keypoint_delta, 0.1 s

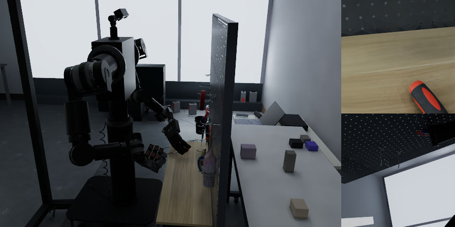R -56 835 1632, 87 29 40, -41 -3 91, 74, tips -29 90 162, -12 168 192, -16 191 168, -13 210 139. L 74 1013 2089, -19 95 -24, -72 3 69, 105, tips -30 -94 162, 24 -205 204, 21 -230 179, 19 -247 147. Camera 1075, 0 34 94, 100 0 0

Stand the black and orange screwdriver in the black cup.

R500500500498500504502500496t500500500i500500500m500500500r500500500 L506501499512500489485501512t501499500i478517488m476518489r477518491
